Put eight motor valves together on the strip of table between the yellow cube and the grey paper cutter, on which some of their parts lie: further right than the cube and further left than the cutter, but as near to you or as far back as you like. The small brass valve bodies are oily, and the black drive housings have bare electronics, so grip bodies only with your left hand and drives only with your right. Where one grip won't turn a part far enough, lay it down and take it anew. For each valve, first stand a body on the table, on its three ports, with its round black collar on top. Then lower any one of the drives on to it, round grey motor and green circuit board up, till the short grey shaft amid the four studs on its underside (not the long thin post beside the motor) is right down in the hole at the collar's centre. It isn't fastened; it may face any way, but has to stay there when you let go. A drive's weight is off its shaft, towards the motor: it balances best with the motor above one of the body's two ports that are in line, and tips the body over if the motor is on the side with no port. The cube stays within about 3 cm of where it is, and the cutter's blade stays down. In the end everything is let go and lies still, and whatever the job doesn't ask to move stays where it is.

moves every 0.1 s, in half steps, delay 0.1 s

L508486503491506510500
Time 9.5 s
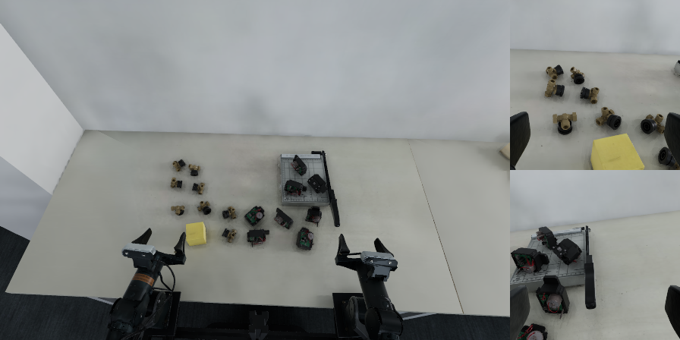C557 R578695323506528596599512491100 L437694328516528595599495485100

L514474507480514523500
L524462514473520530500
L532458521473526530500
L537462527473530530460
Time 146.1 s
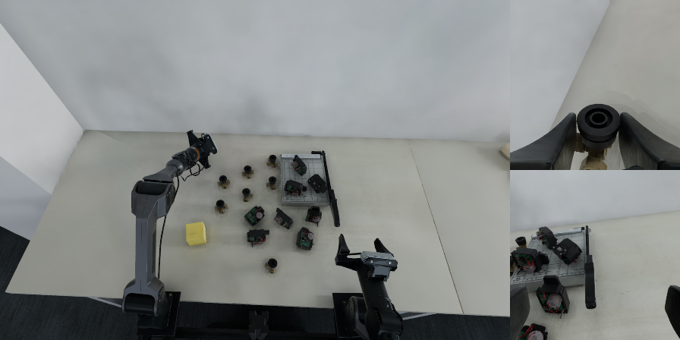C557 R578695323506528596599512491100 L451731439522558578540568439030

L555456508507520447490
L553456500501522448490
L552456494499522448490
L551456486495524451490
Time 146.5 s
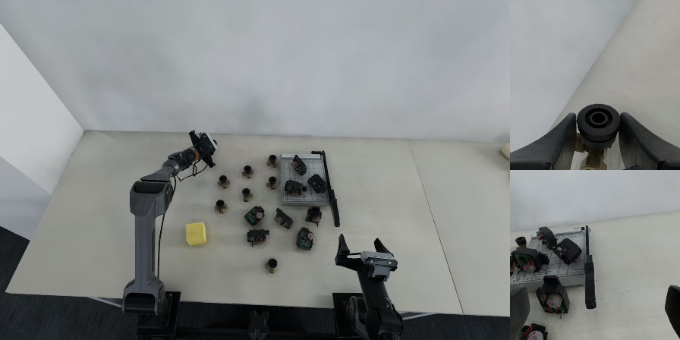C557 R578695323506528596599512491100 L458730439544550575550556434030

L548456479495524451490
L542458473491524453490
L540458469488526453490
L533458465484526456490
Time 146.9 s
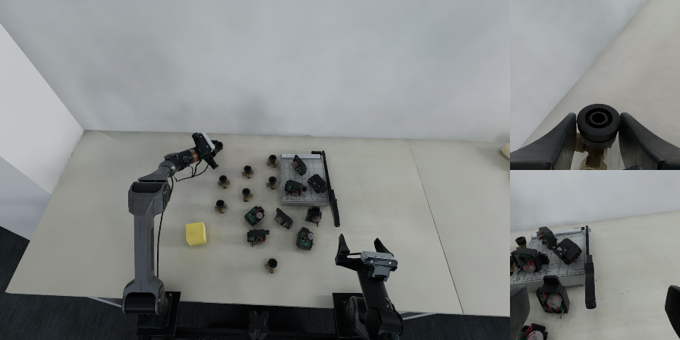C557 R578695323506528596599512491100 L465728434563542566553538425030

L532458459483526457490
L527462456480526458490
L524466454479528459490
L515470467486520471490
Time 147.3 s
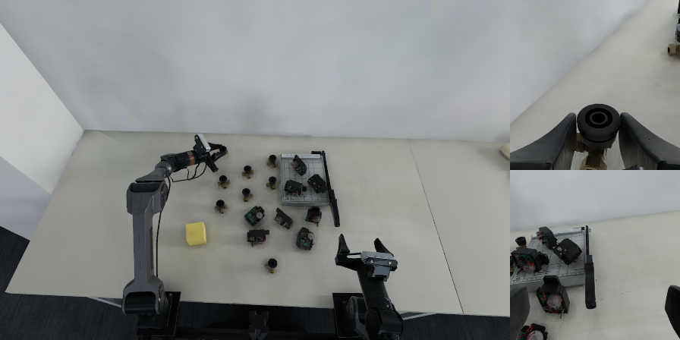C557 R578695323506528596599512491100 L469727428577535553550520416030

L509482480492512480490
L507490490497508486490
L504494493499506487490
L502494497499506487490
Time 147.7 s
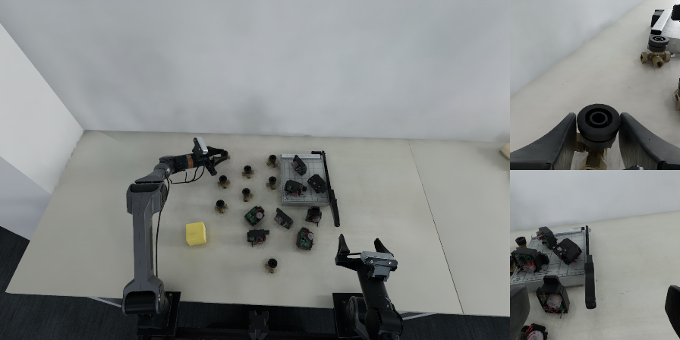C557 R578695323506528596599512491100 L470729423585531544544507410030

L501490498501504488490
L503486499501504488490
L503484499502504489490
L504488498501504488490
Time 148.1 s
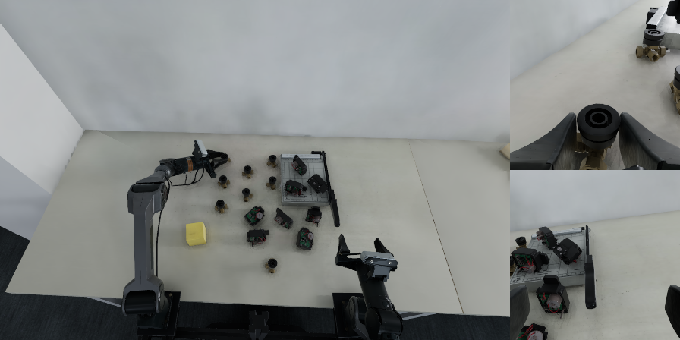C557 R578695323506528596599512491100 L470732422586530542542505409030

L504490498499504490490
L506488499499502490490
L506488499500502493490
L506488499500502493490
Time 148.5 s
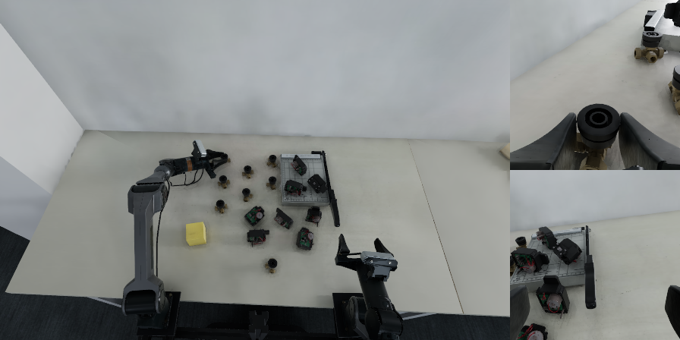C557 R578695323506528596599512491100 L470732422587528541541504409030

L506488499500502493490
L506488499500502493490
L506488499
L504488498
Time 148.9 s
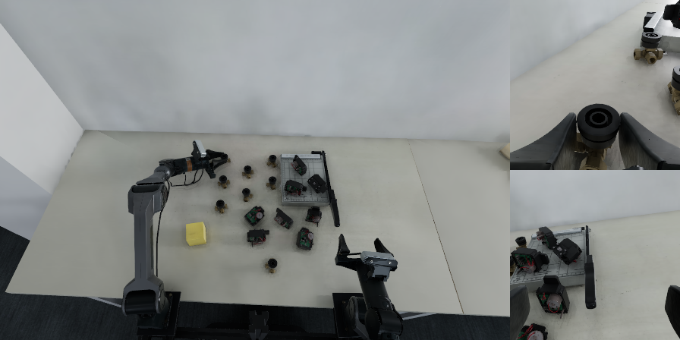C557 R578695323506528596599512491100 L470732422588527540541503409030

L503490499
L501490503
L501490503
L501492503
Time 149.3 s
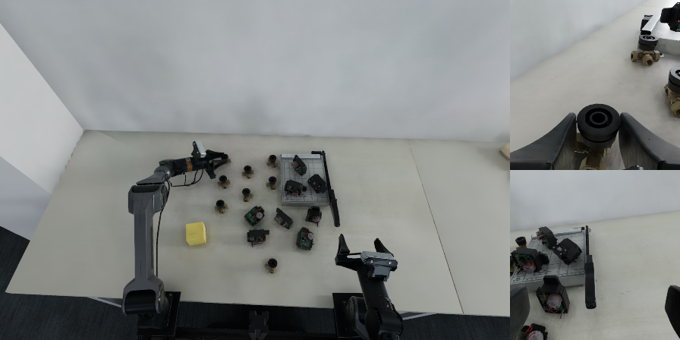C557 R578695323506528596599512491100 L470732422588526540540502409030

L501492503
L499494502
L499494502
L499496502
L500496500
L500496500
L500496500
hold
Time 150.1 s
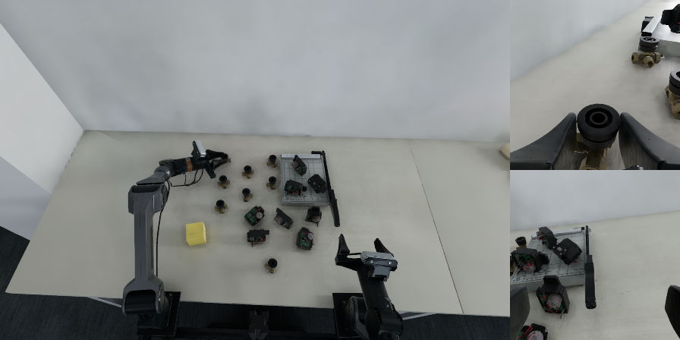C557 R578695323506528596599512491100 L470731422588525540541502409030

hold
hold
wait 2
R484480506488490499500 L500504500
R467462514477480499500 L499506502
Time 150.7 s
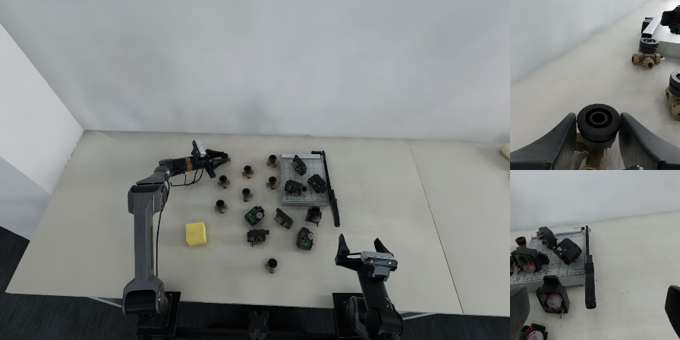C557 R578695323505529596599512491100 L470731422588525540541503409030

R453448524469472496500 L499508502
R447446529466468494500 L499510502
R441454537464466493493 L499510502
R438460542464466493493 L501510503
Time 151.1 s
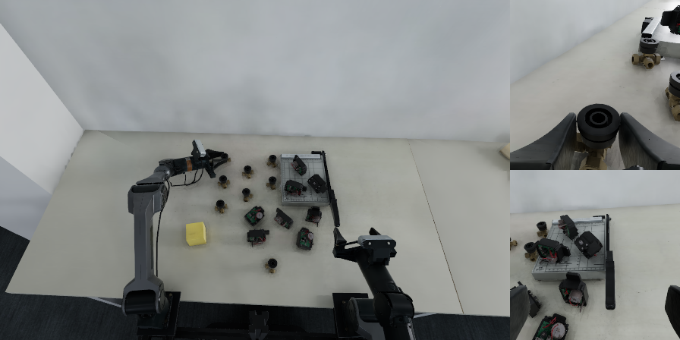C557 R571686328492544590599510503098 L470731422588525540541503409030

R458478530476478493500 L501510503
R458486530477480492500 L499510502498500499516
R451488537472478491500 L499508502498500499516
R459490533477480492500 L500510500500500500511
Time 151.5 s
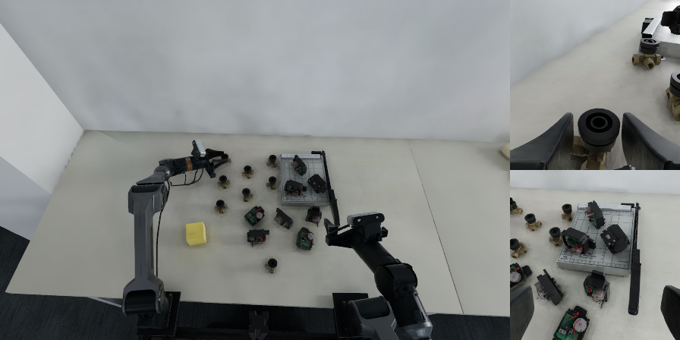C557 R563681334481557580598509517093 L470730422588524540541503409039

R454494536476480489500 L477500492499498502500
R444500540476476486500 L456486483498496503500
R447500536478480490500 L450480481498496503500
R448506535479482488500 L445460496503490507500
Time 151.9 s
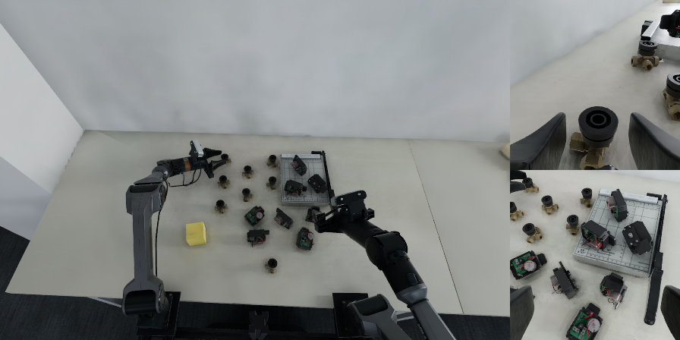C557 R555679340476567570596507527093 L469730421588524540541502409045

R446510534479482488500 L444448508509484508500
R439514536477480487500 L442440514510478509500
R459512525483486489500 L455460513508480510500
R454516522483486489500 L453462519506476509500
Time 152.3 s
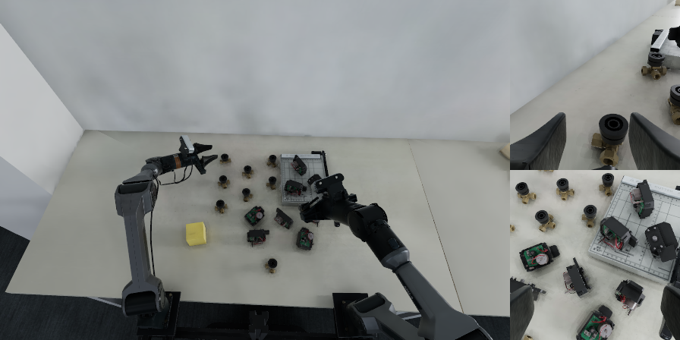C557 R545681348473578557593505537093 L460719422584524548548507413045

R444522525483482486500 L450458524508472510500
R434528530480480484500 L444450530509468511500
R431536528480480484500 L438444531509466511500
R431540523480480484500 L438446528509466511500
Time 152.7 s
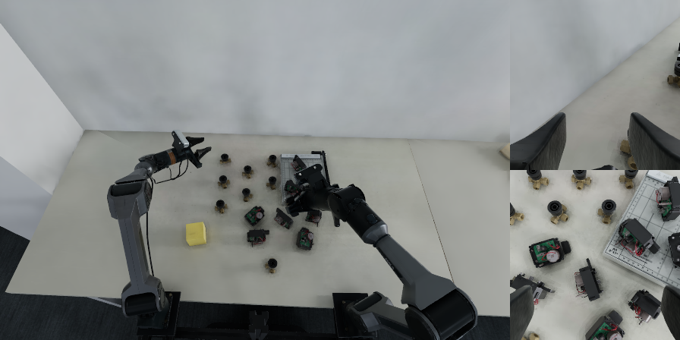C557 R535685353473584547589503546093 L453711425576524560559513420045

R431542521481482482500 L438448524508466510500
R452530514487486487500 L453468516504474508500
R453532509487488487500 L449468511504474508500
R447538507487486487500 L444464508504472508500
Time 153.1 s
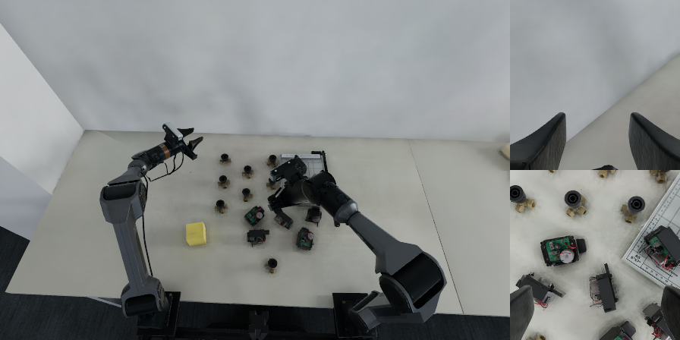C557 R523691357476590536584501554093 L446702429565523572570520431045

R437548508485484483500 L434454509503468509500
R454536503487488487500 L448466506502474508500
R458540498489488488500 L446466502502474508500
R453546498488488485500 L442466497502470508500
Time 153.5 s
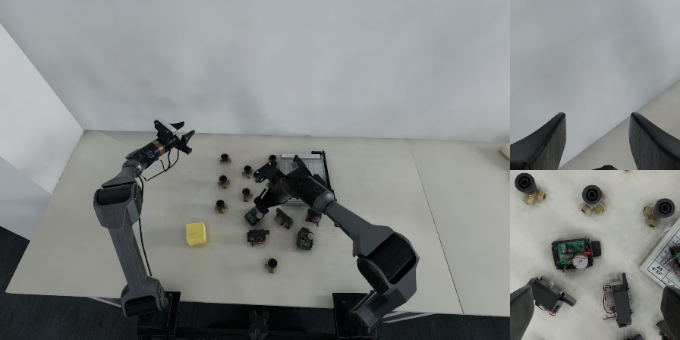C557 R514698358480594528580500560093 L439694431554522581577524442045

R445556499487486484500 L431460495502466508500
R461542498490490486500 L445470496500474507500
R471550497493492488500 L442470490498472506500
R473560497495492489500 L436470484498470506500
